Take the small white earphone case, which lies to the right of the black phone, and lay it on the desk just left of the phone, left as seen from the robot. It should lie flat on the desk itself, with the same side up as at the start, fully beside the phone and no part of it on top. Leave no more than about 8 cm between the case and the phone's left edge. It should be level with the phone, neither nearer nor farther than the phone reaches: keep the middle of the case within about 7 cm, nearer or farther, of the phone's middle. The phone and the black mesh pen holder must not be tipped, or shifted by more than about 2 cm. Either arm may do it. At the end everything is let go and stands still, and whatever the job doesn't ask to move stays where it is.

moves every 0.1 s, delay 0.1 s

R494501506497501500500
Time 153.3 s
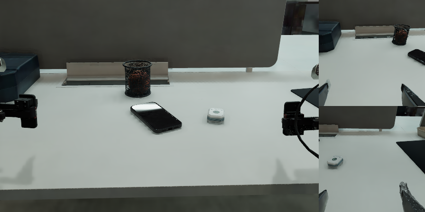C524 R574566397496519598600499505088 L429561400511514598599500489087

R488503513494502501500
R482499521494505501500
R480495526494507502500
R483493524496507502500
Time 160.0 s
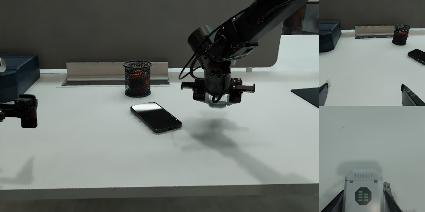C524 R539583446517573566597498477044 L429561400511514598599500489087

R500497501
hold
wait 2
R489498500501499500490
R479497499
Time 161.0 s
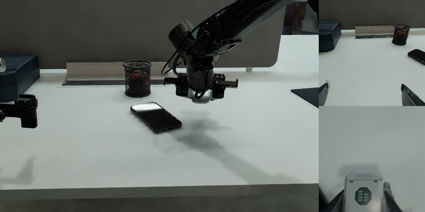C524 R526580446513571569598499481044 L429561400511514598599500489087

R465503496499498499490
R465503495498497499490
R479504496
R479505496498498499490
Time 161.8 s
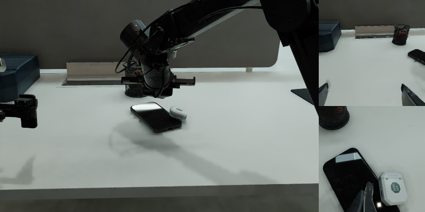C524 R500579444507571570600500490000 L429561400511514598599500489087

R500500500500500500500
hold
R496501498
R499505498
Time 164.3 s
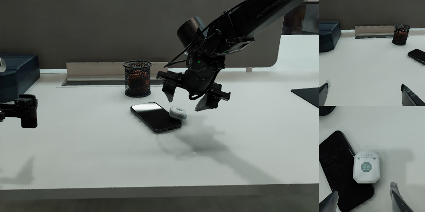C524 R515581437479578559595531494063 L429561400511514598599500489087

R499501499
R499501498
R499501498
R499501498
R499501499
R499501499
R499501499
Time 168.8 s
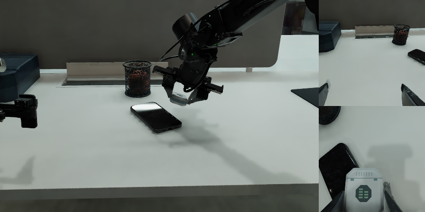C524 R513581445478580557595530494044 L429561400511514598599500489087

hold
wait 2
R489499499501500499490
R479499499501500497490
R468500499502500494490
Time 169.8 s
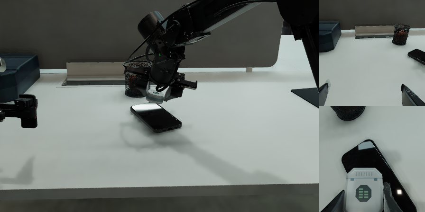C524 R496578444484578561597522498044 L429561400511514598599500489087

R467506498504501489490
R482506498502502492490
R483507498502502492490
R477509500503502491490
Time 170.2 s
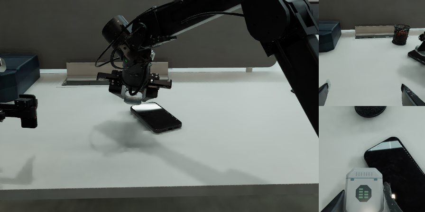C524 R483579443490576564599513500044 L429561400511514598599500489087

R477510500504502491490
R477517495503501491490
R479520499503502491490
R486525500503502492490
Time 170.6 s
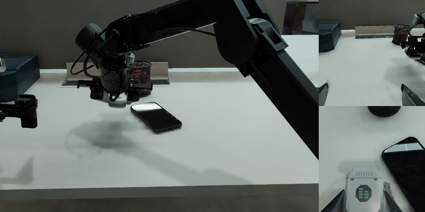C524 R473582443496574568600505500044 L429561400511514598599500489087

R494528498502502493490
R500522501501502496490
R502517504502502498490
R502510504
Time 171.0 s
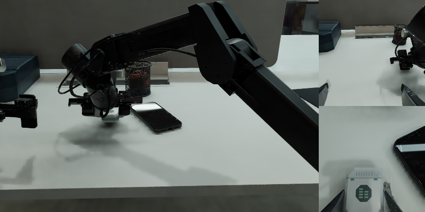C524 R469591442501573568600499500044 L429561400511514598599500489087

R503508503
R504506502501502498523
R505505502501502498523
R505504502501502498520
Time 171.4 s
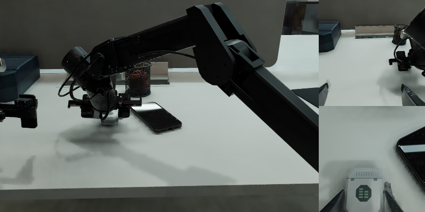C524 R469592442500572569600500500054 L429561400511514598599500489087

R504504501
R504504501
R504505501
R504505501
R504496501
R504488501
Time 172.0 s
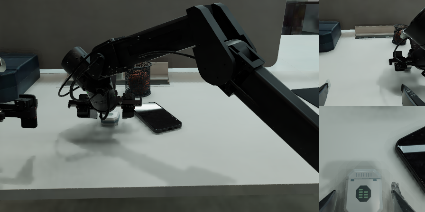C524 R469592442501572569600500499066 L429561400511514598599500489087

R509477496500501498521
R515470490500501498521
R519466485500501498512
R521468481
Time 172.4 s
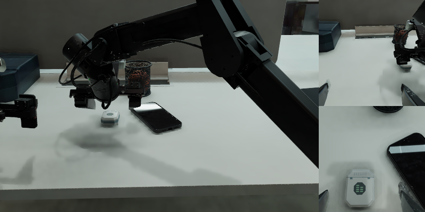C524 R471583440501572569600499500085 L429561400511514598599500489087

R520480483
R517488487
R511496494
R506499498
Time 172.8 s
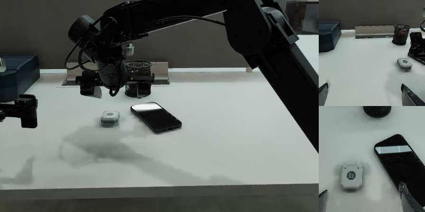C524 R477575435501573569600499500086 L429561400511514598599500489087

R504500500
R503501501
R503500501
R503500501
R503500500
R504501500
R504501501
R503501501
R503500501
R503500501
R503500501
R503500501
R503500501
R503500500
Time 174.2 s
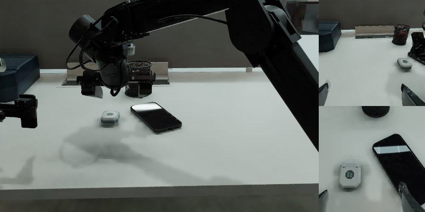C524 R477574434502573569600499499086 L429561400511514598599500489087

R502501500
hold
hold
hold
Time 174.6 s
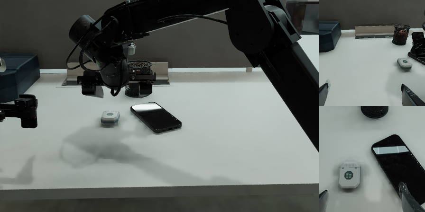C524 R478574435502572569600498499086 L429561400511514598599500489087

hold
hold
hold
hold
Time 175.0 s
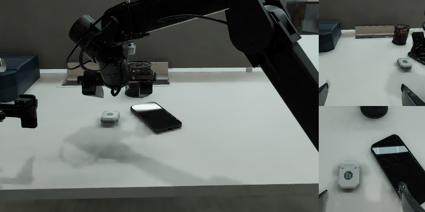C524 R478574435502572569600498499086 L429561400511514598599500489087

hold
hold
hold
hold
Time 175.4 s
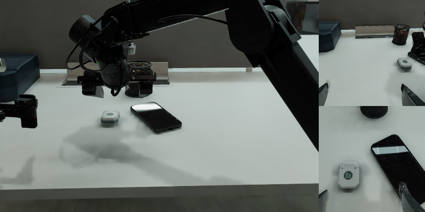C524 R478574435502572569600498499086 L429561400511514598599500489087

hold
hold
hold
hold
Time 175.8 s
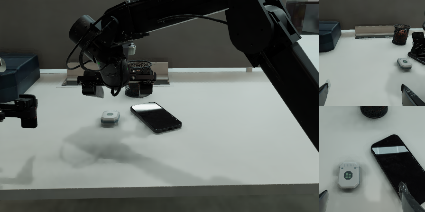C524 R478574435502572569600498499086 L429561400511514598599500489087

done
